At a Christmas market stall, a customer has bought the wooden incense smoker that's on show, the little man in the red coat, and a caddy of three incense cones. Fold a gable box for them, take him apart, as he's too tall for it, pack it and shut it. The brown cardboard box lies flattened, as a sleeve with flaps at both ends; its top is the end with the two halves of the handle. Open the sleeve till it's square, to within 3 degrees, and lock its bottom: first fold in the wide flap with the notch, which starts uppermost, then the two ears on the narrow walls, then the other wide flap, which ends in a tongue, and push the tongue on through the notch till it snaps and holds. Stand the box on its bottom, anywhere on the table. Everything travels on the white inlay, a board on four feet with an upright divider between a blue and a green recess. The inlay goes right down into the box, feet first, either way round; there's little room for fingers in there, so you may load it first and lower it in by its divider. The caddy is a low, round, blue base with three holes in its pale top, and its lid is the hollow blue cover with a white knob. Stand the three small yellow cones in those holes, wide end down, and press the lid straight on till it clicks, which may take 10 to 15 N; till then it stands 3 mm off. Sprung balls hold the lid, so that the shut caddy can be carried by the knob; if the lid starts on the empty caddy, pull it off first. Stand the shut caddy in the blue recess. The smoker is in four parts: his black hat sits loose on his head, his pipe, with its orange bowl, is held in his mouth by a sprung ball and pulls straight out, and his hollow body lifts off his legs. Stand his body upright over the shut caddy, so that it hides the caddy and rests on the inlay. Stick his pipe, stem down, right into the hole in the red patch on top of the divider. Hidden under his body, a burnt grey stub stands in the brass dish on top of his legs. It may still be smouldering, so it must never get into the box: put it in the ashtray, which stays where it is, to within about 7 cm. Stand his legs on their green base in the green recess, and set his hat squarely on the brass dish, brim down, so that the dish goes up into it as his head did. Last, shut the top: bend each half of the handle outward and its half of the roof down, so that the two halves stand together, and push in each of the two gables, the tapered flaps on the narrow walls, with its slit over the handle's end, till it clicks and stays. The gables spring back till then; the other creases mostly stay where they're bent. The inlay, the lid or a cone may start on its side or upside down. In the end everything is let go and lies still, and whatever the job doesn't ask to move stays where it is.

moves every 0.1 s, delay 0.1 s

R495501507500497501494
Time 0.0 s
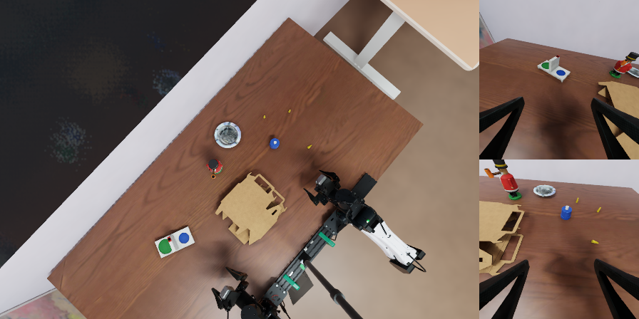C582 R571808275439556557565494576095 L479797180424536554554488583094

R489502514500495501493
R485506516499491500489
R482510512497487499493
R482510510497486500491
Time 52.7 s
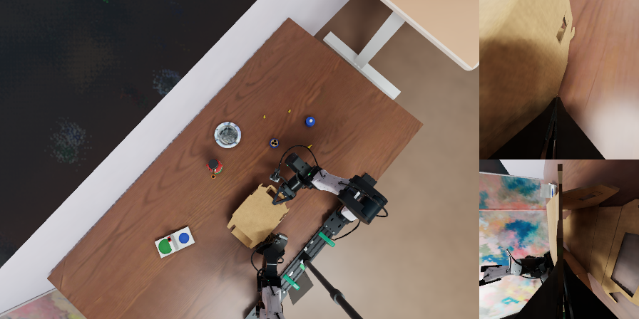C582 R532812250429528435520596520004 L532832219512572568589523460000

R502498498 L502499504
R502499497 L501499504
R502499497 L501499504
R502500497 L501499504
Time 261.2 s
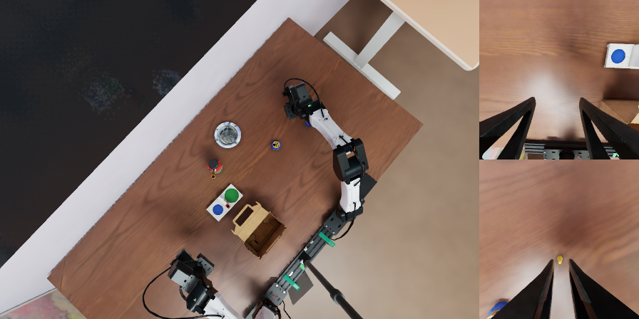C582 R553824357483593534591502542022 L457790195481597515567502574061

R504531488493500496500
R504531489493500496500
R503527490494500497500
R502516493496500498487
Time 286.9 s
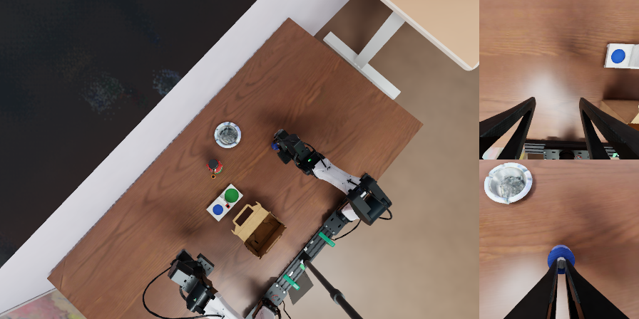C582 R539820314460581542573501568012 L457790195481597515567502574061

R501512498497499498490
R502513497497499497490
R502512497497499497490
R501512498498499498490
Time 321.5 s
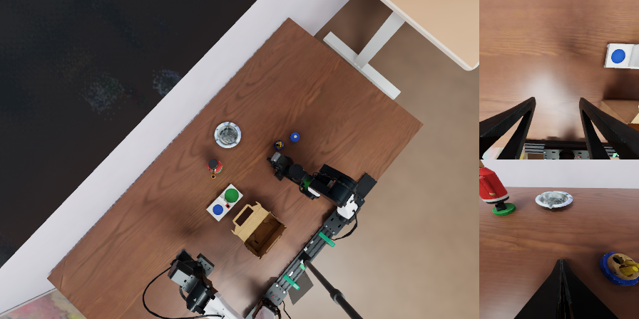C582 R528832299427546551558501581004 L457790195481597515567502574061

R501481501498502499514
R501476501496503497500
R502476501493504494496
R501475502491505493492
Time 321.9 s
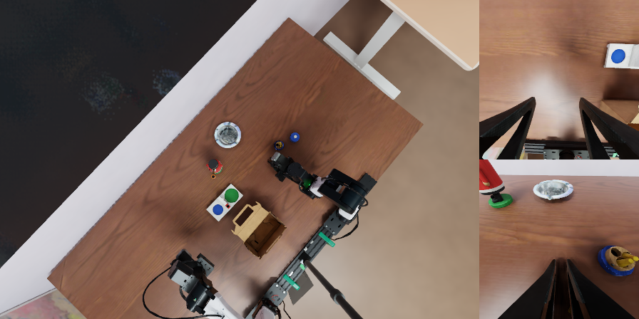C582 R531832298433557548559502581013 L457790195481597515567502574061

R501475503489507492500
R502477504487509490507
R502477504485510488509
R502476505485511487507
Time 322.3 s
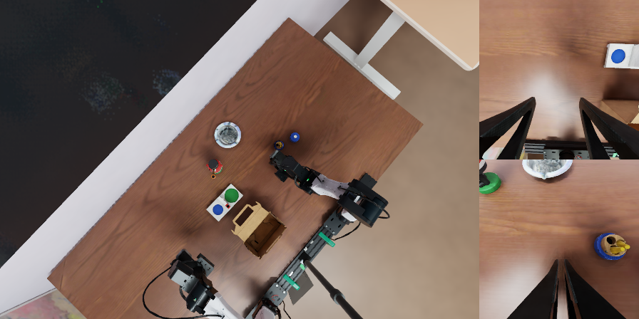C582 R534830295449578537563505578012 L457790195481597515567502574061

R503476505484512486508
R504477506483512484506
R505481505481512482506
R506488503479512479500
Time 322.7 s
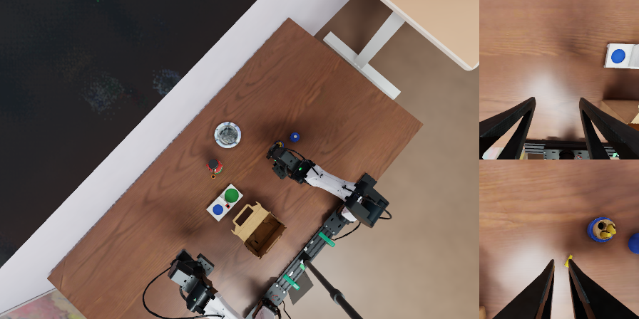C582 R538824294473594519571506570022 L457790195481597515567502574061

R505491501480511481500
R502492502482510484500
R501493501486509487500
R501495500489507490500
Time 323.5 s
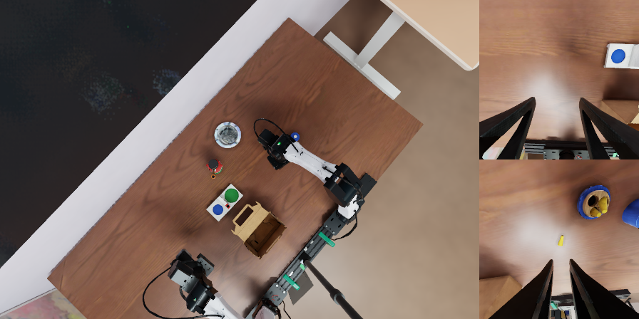C582 R542820294508599488581500558025 L457790195481597515567502574061

hold
hold
hold
R500501499499503499500
R500503499498504498500
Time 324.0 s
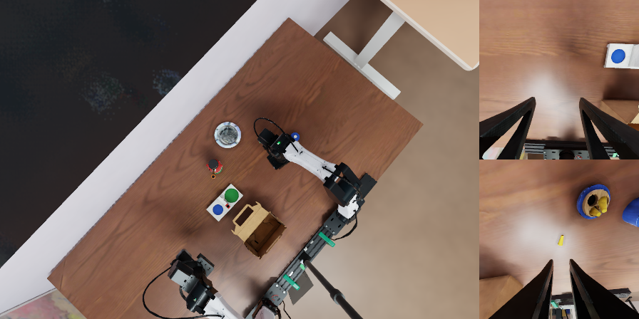C582 R542820294508599487582500557025 L457790195481597515567502574061

R500510500495508497500
R501515501494512497500
R501520502492516496500
R501520501491518495500
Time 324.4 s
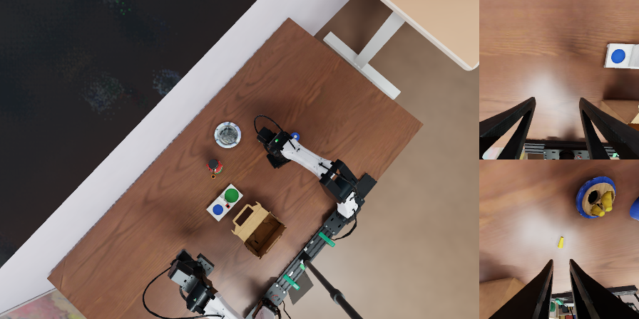C582 R542824294511598482587500550025 L457790195481597515567502574061

R499515500493514497500
R499512499495510498500
R498510500497507499500
R499510500498506499500
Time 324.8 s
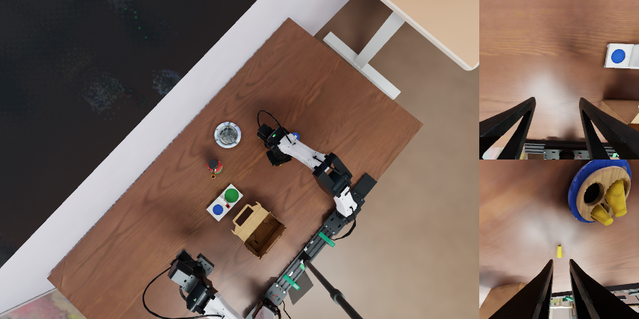C582 R542829294512596473593500538025 L457790195481597515567502574061

R500509500498504500500
R500509500
R500510500
R501512499
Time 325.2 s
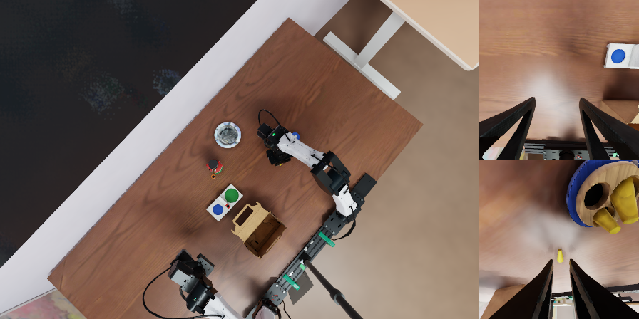C582 R542831294511595471594500534025 L457790195481597515567502574061

R502513498
R503511497
R505508496
R505506496
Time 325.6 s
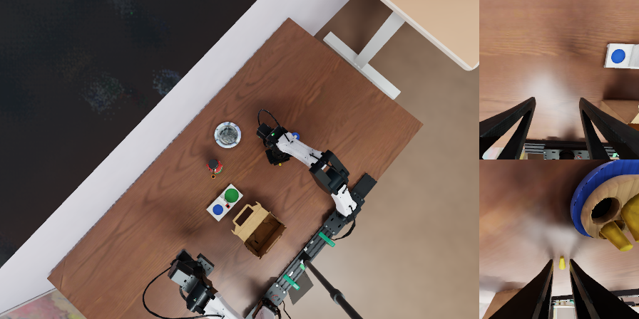C582 R541833295510595471594501534025 L457790195481597515567502574061

R505506496
R505506496
R505506496
R505505496
R503503497
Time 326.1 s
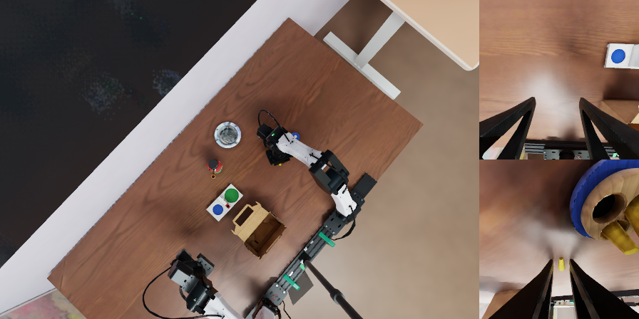C582 R542834295510595471594500534025 L457790195481597515567502574061

R502502498
R502502498
R502502498500500499488
R502502498500500499488
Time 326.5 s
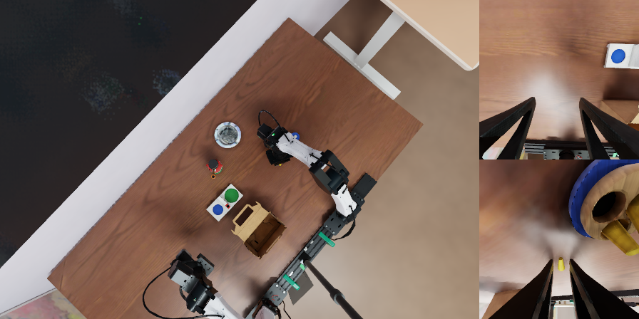C582 R542834295510595471594500534022 L457790195481597515567502574061

R500501497500500499488
R499501497500499500493
R498501497
R498501497
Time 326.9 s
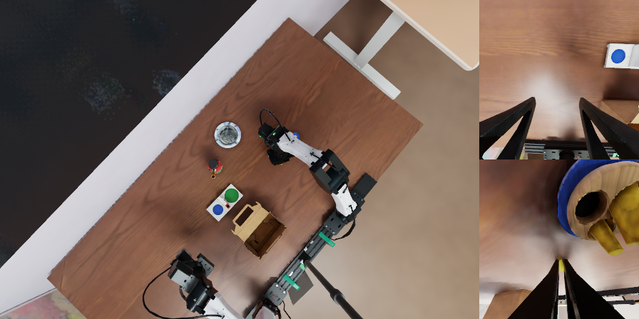C582 R543834295511595471595499532009 L457790195481597515567502574061

R498501497
R497501496
R497501496
R498501497
R498501497
R498501497
R497501496
R497501496
R498501497
R498498497
R498494497
R497488497501499502500
R496483497502499503500
R496478498503499504500
R496473499504499505500
R494472501507497507500
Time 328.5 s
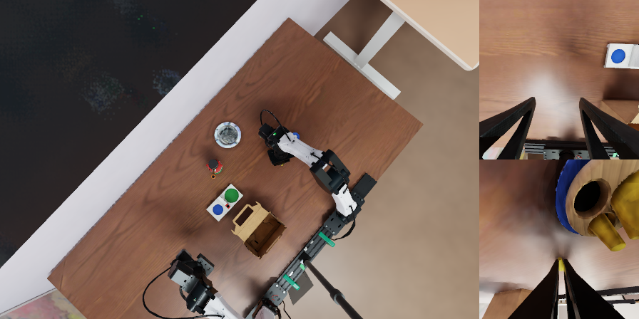C582 R544833294511595470595499532009 L457790195481597515567502574061

R492474501510496509500
R489476503518492514500
R486475505525489518500
R485473505531485522500
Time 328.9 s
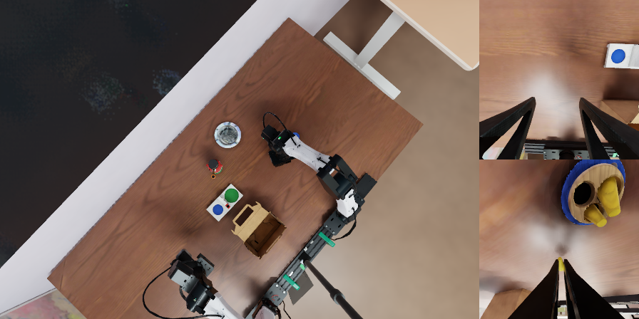C582 R542830295501598481594505534009 L457790195481597515567502574061

R484474507536483523500
R487478506537483522500
R488483505536483520500
R490487505534484517500
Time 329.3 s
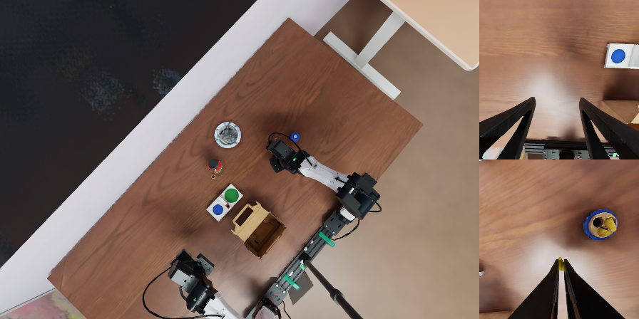C582 R535827297470594517584517552009 L457790195481597515567502574061

R491489504533485516500
R492490503530487514500
R493492502528488512500
R492493502526489511500
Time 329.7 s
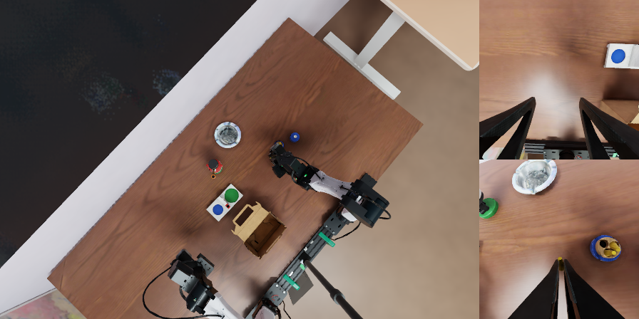C582 R531826299446574540572516568009 L457790195481597515567502574061

R493499502524490510500
R497509499521491507500
R498513498519491505500
R498514497512494501500
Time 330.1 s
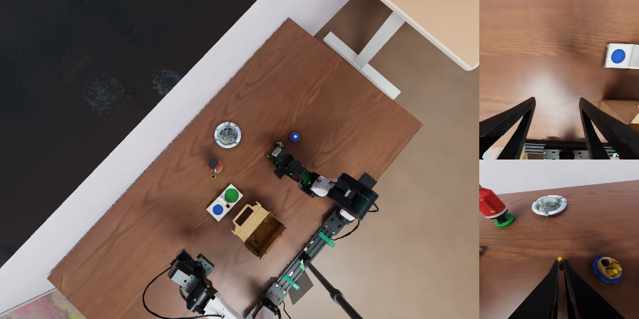C582 R528825301430549552563508577009 L457790195481597515567502574061

R497515497507496498500
R496511498504497499500
R496509500503498500500
R496504500503498499500
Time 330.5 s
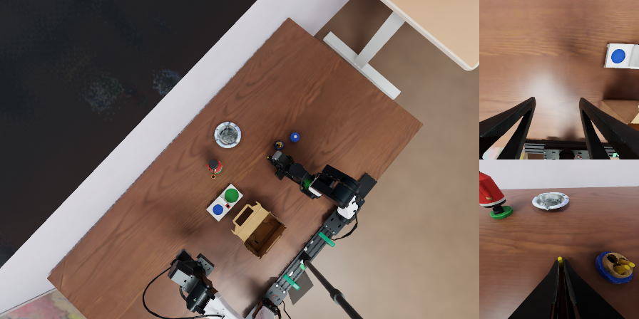C582 R529831300428546553561503579009 L457790195481597515567502574061

R495499500503498500500
R495499499502498499500
R495499499
R495499499
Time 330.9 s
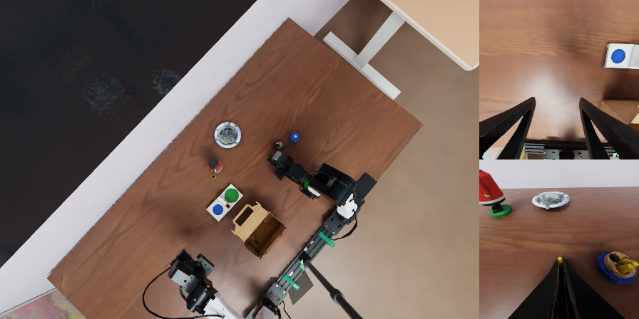C582 R529832300428545553560503580009 L457790195481597515567502574061

R495499499
R496499500
R496499500
R497498500
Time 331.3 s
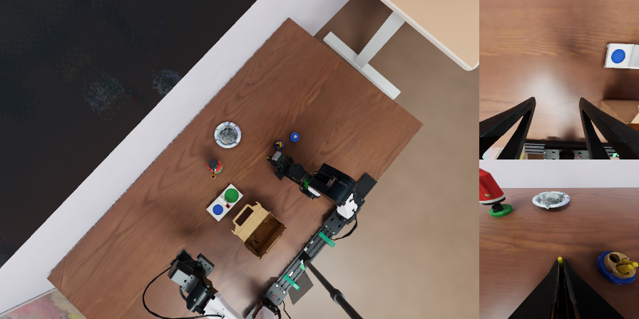C582 R529832300428545553560502580009 L457790195481597515567502574061

R498498501
R499498501501499500505
R500497500501499500505
R499498499500499500510
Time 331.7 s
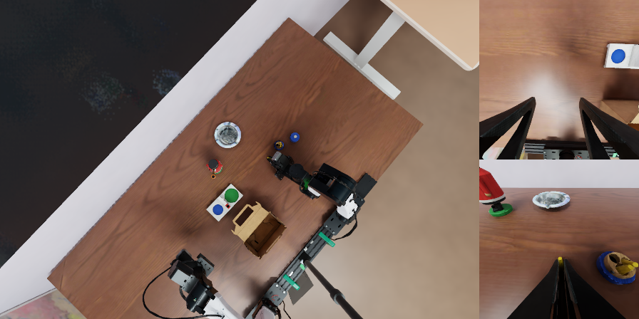C582 R529832300428545553560502580011 L457790195481597515567502574061

R499497500500499500507
R499496500
R498494501
R498493502
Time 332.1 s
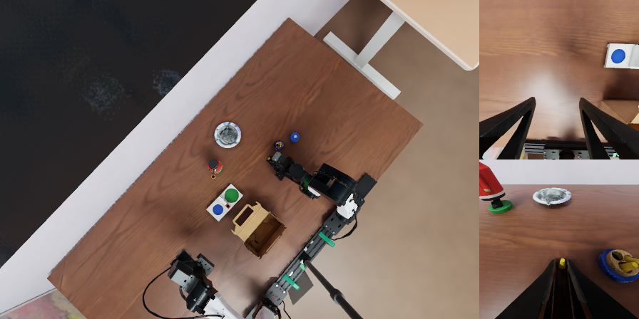C582 R529833300428547552559502581019 L457790195481597515567502574061

R498493502
R498494502502500502507
R498494502502500502507
R499495502
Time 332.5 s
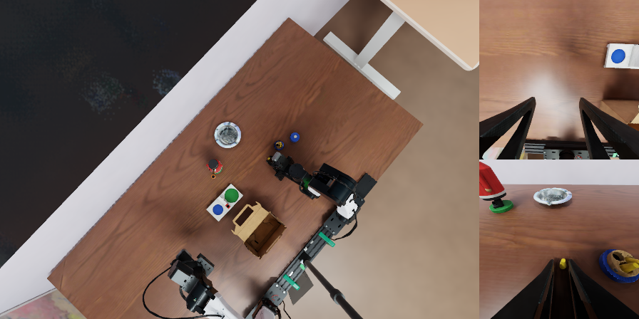C582 R529833300428546551559502581024 L457790195481597515567502574061

R500496502
R500496502
R500497501
R502492499
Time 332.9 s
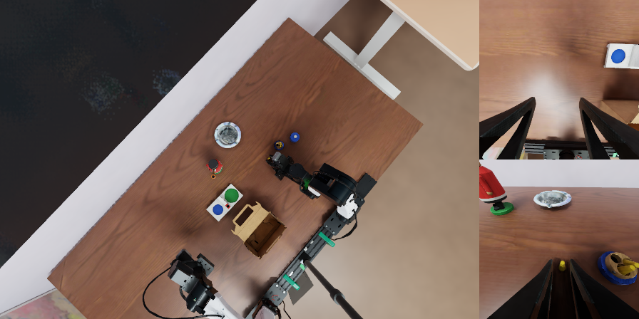C582 R529832300427545552559501581026 L457790195481597515567502574061

R505486497
R505481496
R505481496
R504482497
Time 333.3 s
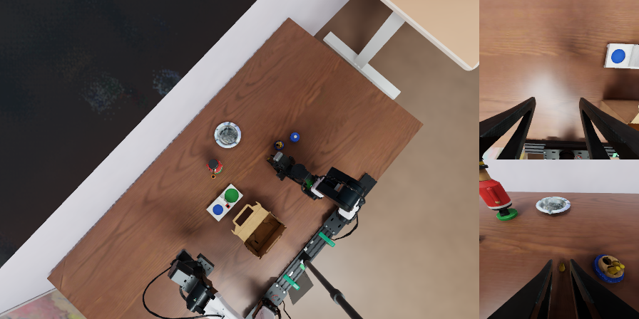C582 R530826299427544552559501581026 L457790195481597515567502574061

R503484498
R502488499
R502493499
R502498500498500497500
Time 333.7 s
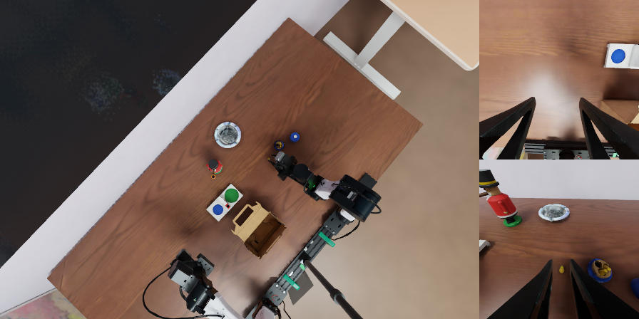C582 R530820299427543552559501581026 L457790195481597515567502574061

R502500501497499495500
R502494506495498491500
R499486510494497489500
R495476516495495488500
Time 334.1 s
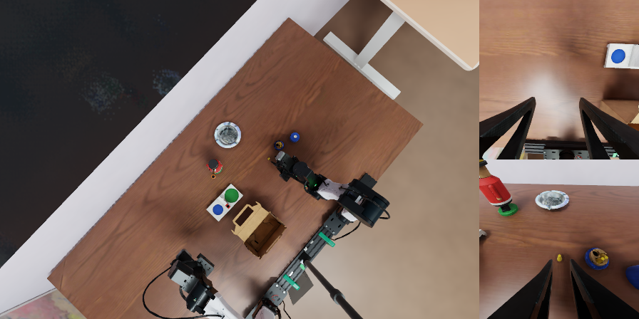C582 R534823298433557548559501581026 L457790195481597515567502574061

R494473518495493487500
R496478520493491483500
R497481522491490480500
R498484525490489478495
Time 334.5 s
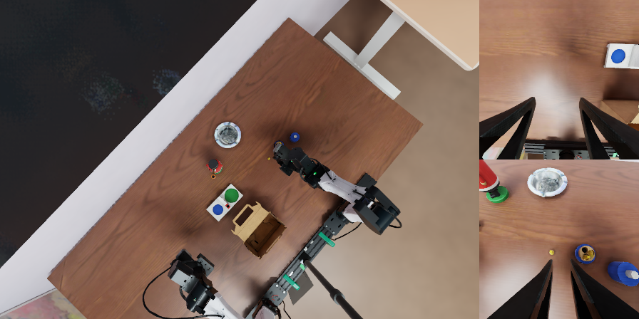C582 R537819302446577536555500583026 L457790195481597515567502574061

R499492526489489476495
R501501525488489475495
R502505525488488475500
R503508526489489475500
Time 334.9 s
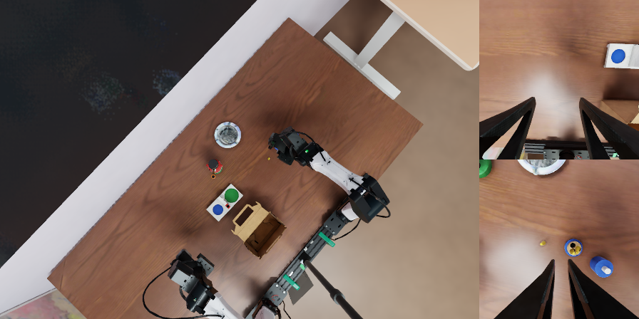C582 R539815307469594515547502588020 L457790195481597515567502574061

R505512527490489474500
R504519523493491477500
R503525520495493482500
R503520513498495488500
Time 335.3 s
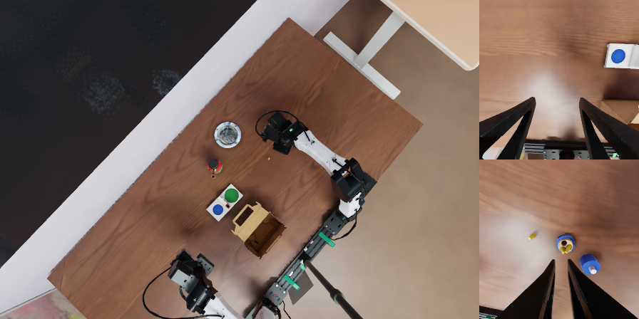C582 R541818313492600499538504592019 L457790195481597515567502574061

R502513508499497493500
R502506506500498496500
R500505505500499497500
R501506504500499496500
